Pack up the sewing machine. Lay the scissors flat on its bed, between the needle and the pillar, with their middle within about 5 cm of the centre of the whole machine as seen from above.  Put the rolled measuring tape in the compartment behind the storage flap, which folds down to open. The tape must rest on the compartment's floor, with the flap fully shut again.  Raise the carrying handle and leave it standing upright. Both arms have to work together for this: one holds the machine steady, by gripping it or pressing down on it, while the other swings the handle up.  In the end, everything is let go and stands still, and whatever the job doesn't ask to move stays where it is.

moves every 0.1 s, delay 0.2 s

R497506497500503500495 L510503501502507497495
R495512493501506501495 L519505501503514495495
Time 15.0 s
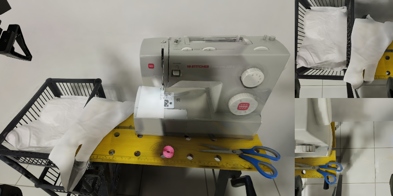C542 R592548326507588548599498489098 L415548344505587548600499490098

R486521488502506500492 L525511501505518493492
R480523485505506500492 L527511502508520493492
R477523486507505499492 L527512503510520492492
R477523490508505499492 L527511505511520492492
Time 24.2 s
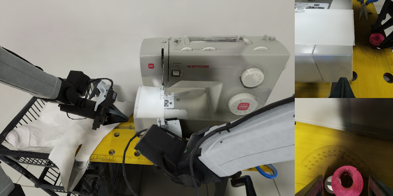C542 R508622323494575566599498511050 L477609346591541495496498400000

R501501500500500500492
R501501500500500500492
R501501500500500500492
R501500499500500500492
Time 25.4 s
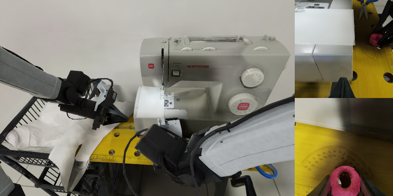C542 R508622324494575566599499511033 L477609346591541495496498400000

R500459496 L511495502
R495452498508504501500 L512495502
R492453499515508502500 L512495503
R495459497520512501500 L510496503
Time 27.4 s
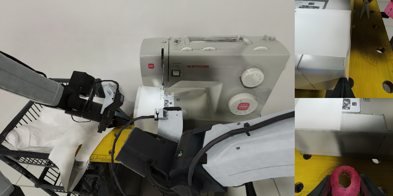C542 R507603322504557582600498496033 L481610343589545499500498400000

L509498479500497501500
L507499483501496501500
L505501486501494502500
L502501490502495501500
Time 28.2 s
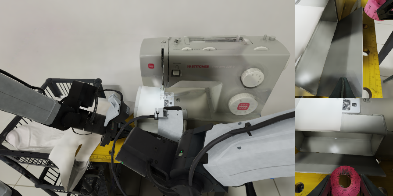C542 R507602322504557582600498496033 L485612333587549502505496400000

L499501495502496501500
L499502495502496501500
L498502495502497501500
L499500496502497500500
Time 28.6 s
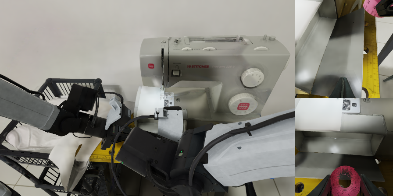C542 R507602322504557582600498496033 L485613331586551505508496400000

L499498498503498499500
L499497498503499499500
L499497498503499499500
L499497498
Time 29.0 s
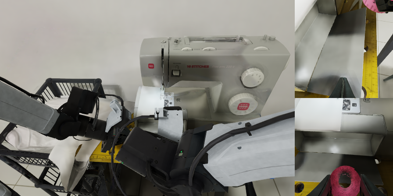C542 R507602322504557582600498496033 L485614330585552506510496401000

L499497499
L500497500
L501497501
L501498501
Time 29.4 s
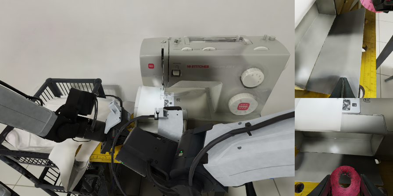C542 R507602322504557582600498496033 L484614330586551507510497401000

hold
hold
hold
hold
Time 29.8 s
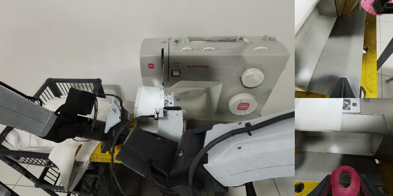C542 R507602322504557582600498496033 L484614330586551508511498401000

R501509513 L498502503497496501500
R502516525500501499500 L496504505495493502500
R503524536 L494505508493490503500
R503527529499501497500 L495505507495491503500
R501528528 L491500506497487502500
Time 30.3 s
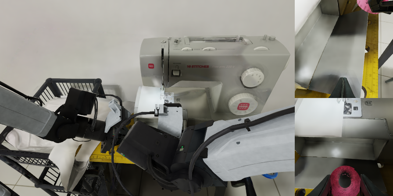C542 R507603326504556582600500495033 L484614331585552510514496401000

R500527530 L487497505500483501500
R500524527 L488495505501484500500
R502525527 L487494508502482500500
R498523523 L486495510502480499500
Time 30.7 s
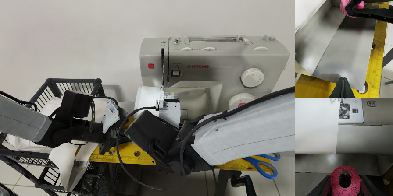C542 R508608334506557582600499494033 L482615331582554517524493403000

R497519517 L488496508502484500500
R498519512 L486498508502482499500
R497516508 L486500508503479499500
R497515506 L488501506503483499500
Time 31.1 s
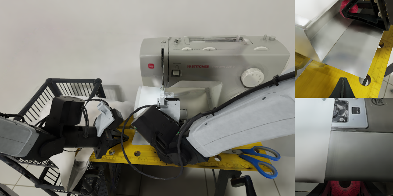C542 R510614342507558581600497494033 L477614331578554531540495408000

R500513504 L494499503503489499500
R501511503 L499494504505494498500
R501510502 L501495500505497498500
R502511502 L501496497504498498500
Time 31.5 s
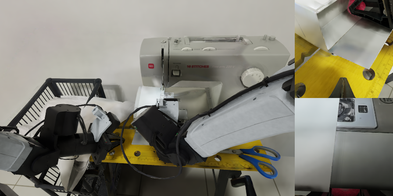C542 R508615343505557582600499495033 L474615330573554543553496415000

R502511501 L501497497504499498500
R502510501 L502496497504499498500
R502507500 L502496497504499498500
R501503500 L502495499504499498500
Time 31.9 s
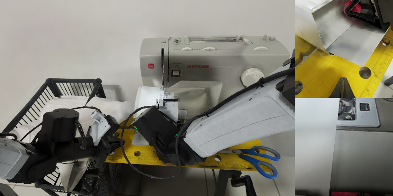C542 R508617344505557582600498495033 L474615328573552544553497415000

R501502499 L501495502503499498500
R502502499 L501496504503499499500
R502502499 L500496504
R502502498 L500497504
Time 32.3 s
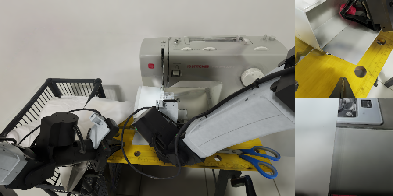C542 R508617344505557582600498495033 L475615326574550545553498415000

R502502498 L500498503
R501502499 L500498503
R501502499 L500499503
R501502499
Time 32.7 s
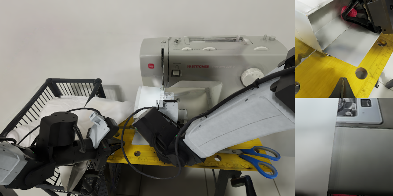C542 R508618344505557582600498495033 L475614327574549546553499415000

R501502499
R501501499
R501502499
R501502499
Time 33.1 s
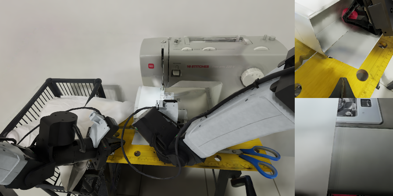C542 R508618344505557582600498495033 L475614327574548547554499416000

R501501499
R501501499
R501501499
R501501499
R501501499
R501501499
R501501499
R501501499
R501501499
R501501499
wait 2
R501501499499500500523
R501500499499500500523
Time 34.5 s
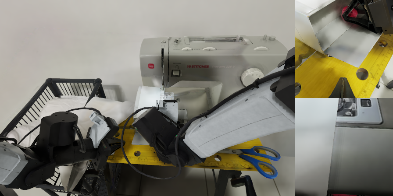C542 R508618344505557582600498495033 L475614327574549546553499415000

R499492493500500501514
R495482488
R495469473502500503500
R494456460503500503500
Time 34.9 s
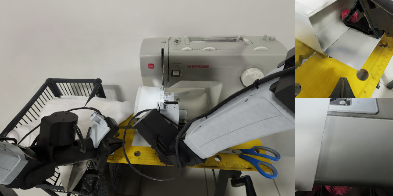C542 R510619343507559580600495495055 L475614327574549546553500415000

R495460463501495502500
R498471472498491500500
R511482474495486497500
R517485470493480496500
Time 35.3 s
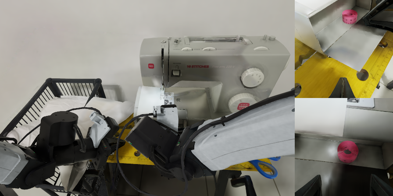C542 R507611331502560580600495502055 L475614327574549546553500415000

R522482470493476498500
R523479475494473501500
R513484485496479502500
R514488487497478503500
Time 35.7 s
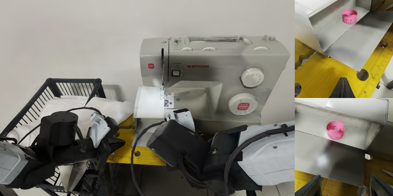C542 R517609321493567574598490519055 L475614327574549546553500415000

R514489486496474503500
R523487484497471505500
R521481485499468507500
R517481483502465506500
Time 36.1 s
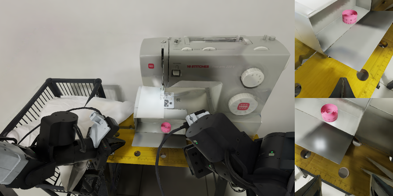C542 R527607316480572566593492536055 L475614327574549546553500415000

R517483482504463504500
R519484483507464501500
R521483485510465499500
R515485487511469499500
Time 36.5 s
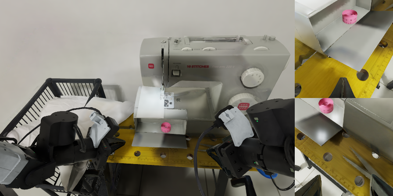C542 R539604314465571561585497553055 L475614327574549546553500415000

R516487488511472497500
R518487492513475495500
R525485496514479493500
R516481500515482494500
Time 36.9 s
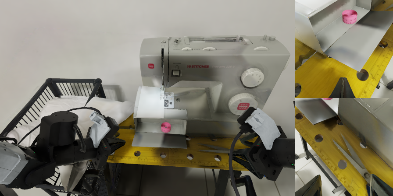C542 R552603312456571555573493568055 L475614327574549546553500415000

R516484499510485496500
R520488496506490497500
R531492496503496498500
R521490497504495499500
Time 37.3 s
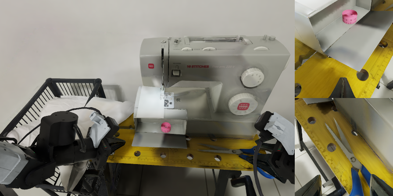C542 R561604310455572554566486574055 L475614327574549546553500415000

R519494494503497501500
R518497493502500502500
R522499493501505503500
R516502496502504504500
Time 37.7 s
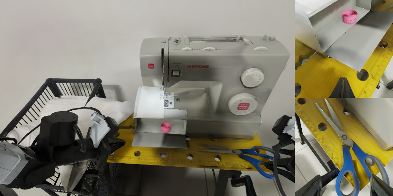C542 R573607307458576550570491571055 L475614327574549546553500415000

R509503499503502504500
R504503501504501504500
R502504501505501503500
R502502503505502502500
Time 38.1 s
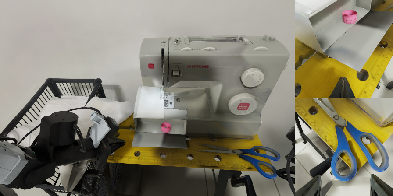C542 R579611303460578549575498566055 L475614327574549546553500415000

R503501505506502502500
R503500506506502502500
R504500506505502502500
R503500506505501502500
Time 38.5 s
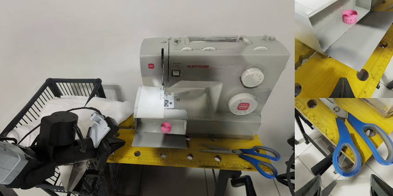C542 R579615301459578548578501563055 L475614327574549546553500415000

R503498507506501501500
R502496507506501501500
R501494507507500500500
R501493508507500500500
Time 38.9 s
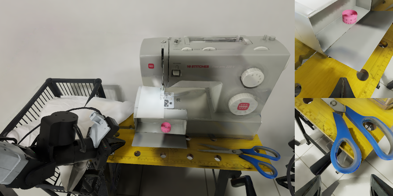C542 R580617301459578548579504561055 L475614327574549546553500415000

R500492507506499500500
R500492507506499501500
R500492507506499500500
R501494506505500500500
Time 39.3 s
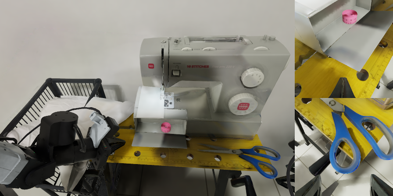C542 R580617301459577549579503561055 L475614327574549546553500415000

R501495504503500499500
R501497502
R501499501
hold
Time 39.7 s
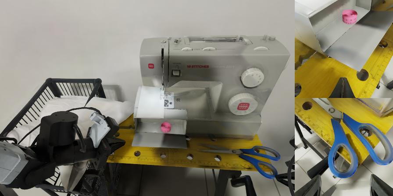C542 R580616302459575552579501561055 L475614327574549546553500415000

hold
L500509498
L500519497499500499500
L503524496
L505520496502500498500
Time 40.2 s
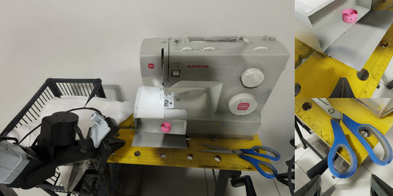C542 R580616302459575553579500561055 L475615327574549546553499415000

L510503500506499495500
L511498501505498496500
L509499500502497498500
L509499501500497499500
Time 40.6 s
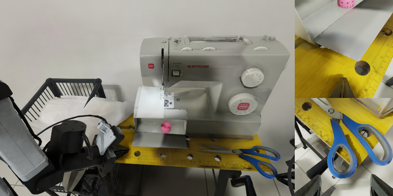C542 R580616303459575553579500561055 L477623327574550544552499415000

L510499503500497499500
L511499503500497499500
L507496502499497500500
L504492502499497500500
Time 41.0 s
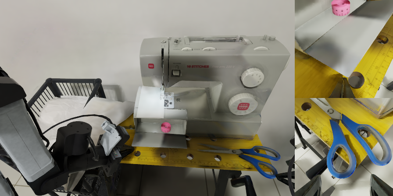C542 R580615303459575553579500561055 L481623327575548545552500414000

L502486503499497500500
L503481504
R502508503500499500500 L505480505500496500500
R504515506500498500500 L506481505500495500500
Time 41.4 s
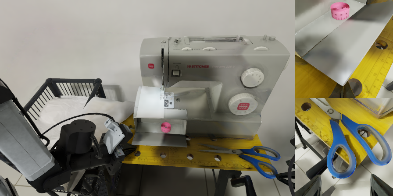C542 R580615303459575553579500561055 L483621327574549546553499415000

R504517506 L505482507499492500500
R502515505 L503482512498490500500
R497510505502495498500 L501484518498488501500
R491509503500493500500 L500485522499487501500
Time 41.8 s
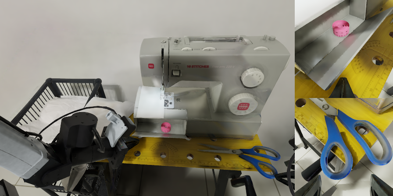C542 R582619304458575552579502561055 L486614329574548548555500416000

R490507501499494500500 L499491516499489501500
R489505502500493500500 L497493516499490501500
R489503503500492500500 L497494516499491500500
R490503502500493500500 L498493515500492500500
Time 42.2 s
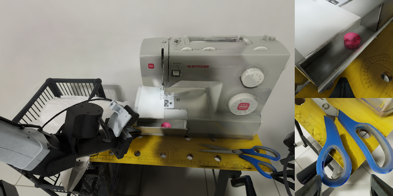C542 R581621306456575550575500566055 L487610334569549553561500421000

R491503503500493500500 L499493515501493499500
R493503504501493499500 L498495515501495499500
R492503504500493500500 L498496516501495499500
R494503503501495500500 L498496514501496499500
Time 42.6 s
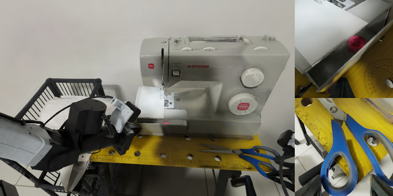C542 R578621307453575547571501570055 L488609336567550555564499423000

R496504501501496499500 L499496512501497499500
R497505499 L499497512
R496506498 L499497512
R496506497 L499497510
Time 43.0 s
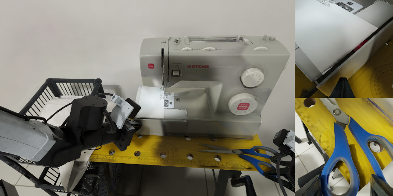C542 R577622308450575545568501574055 L488609339566549557566499425000

R495505496 L499497507
R495505495 L499497507
R494505495 L499496507
R494505494 L498496507502498500500
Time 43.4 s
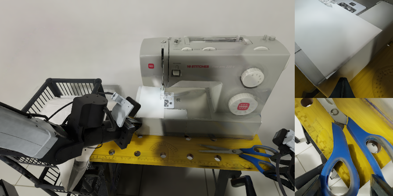C542 R577622309451574545567499574055 L488609340566550556566498425000

R494505494 L498496507502498500500
R495504495 L498496506502498500500
R497502497 L498496506502497500500
R498501498 L498496506502497500500
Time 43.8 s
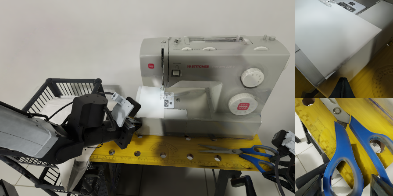C542 R576623308450575545567500574055 L488609340566550556565498424000

L498496506502497500500
L498496506502497500500
L498496506502497500500
L499496506502497500500
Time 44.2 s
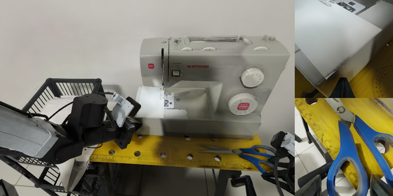C542 R576624308450575544566500575055 L488609340566550556565498424000

R500500500500500500491 L499496506502497500490
R500500500500501500491 L498496506502497500500
R500500500500501500482 L498496506502497500500
R500500500500501500482 L498496506502497500500
R500500500499500501482 L498496506502497500500
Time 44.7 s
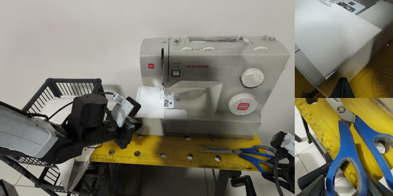C542 R576624308450575544566500575045 L488609340566550556565498424000

R500500500499500500491 L498496506502497500500
R500500500499500500491 L498496506502497500500
R500500500499500501491 L498496506502497500500
L498496506502497500500
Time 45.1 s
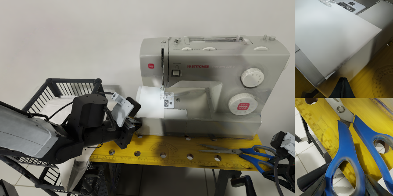C542 R576624308450575544566500575042 L488609340566550556565498424000

R500491496 L490491495501498501500
R499483493 L482485484499498503500
R499475490 L475481473498499504500
R499474494499504501490 L476478470495501506500
R497477496497507503490 L478488470490503510500
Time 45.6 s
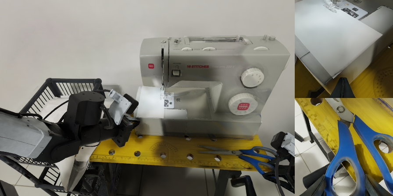C542 R575622306449575542566502575042 L486603340565547559567499426000

R495481496494509505490 L482493472486504513500
R488470495492512506490 L487478479486504514500
R482456495491514506490 L489466483486504513500
R484455496491516504490 L491467484486505513500
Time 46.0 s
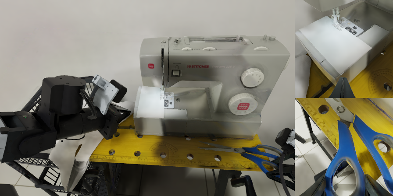C542 R574616304451576543570505572042 L481589337564548560568501427000

R489463495489519505490 L491476483485505513500
R494475493486521505490 L493486479484506513500
R498485495489517504490 L495503479485506511500
R501483499494517500490 L496500480486506510500
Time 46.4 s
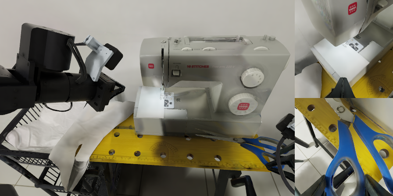C542 R569604303455578543577510563042 L480569339560554559568503427000

R502479503499518497490 L497493482487506510500
R503474506501519494490 L500478485488505509500
R505478507502516496490 L501485485491505506500
R507482510504518496490 L501488486490505506500
